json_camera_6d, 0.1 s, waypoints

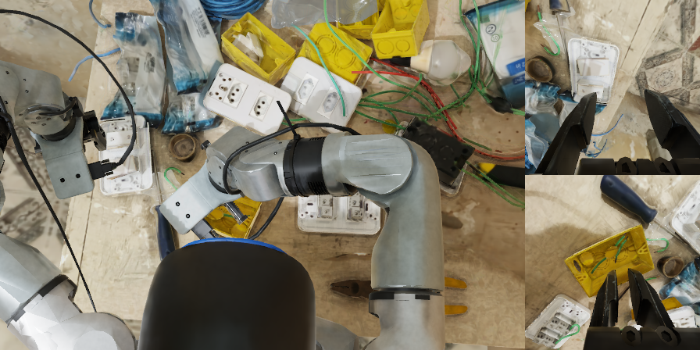R -66 31 836, -21 30 93, -65 -75 9, 12. L -256 -33 838, 0 31 95, -96 27 -9, 50. Camera 883, 0 -30 -95
{"right": {"position": [-0.066, 0.031, 0.836], "rotation": [-0.729, 0.585, -0.357, -0.651, -0.753, 0.095], "gripper": 0.012}, "left": {"position": [-0.256, -0.033, 0.838], "rotation": [0.281, 0.914, -0.294, -0.960, 0.267, -0.086], "gripper": 0.050}}

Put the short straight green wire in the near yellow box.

{"right": {"position": [-0.067, 0.029, 0.833], "rotation": [-0.734, 0.571, -0.368, -0.641, -0.762, 0.095], "gripper": 0.011}, "left": {"position": [-0.255, -0.033, 0.838], "rotation": [0.290, 0.913, -0.288, -0.957, 0.275, -0.090], "gripper": 0.050}}
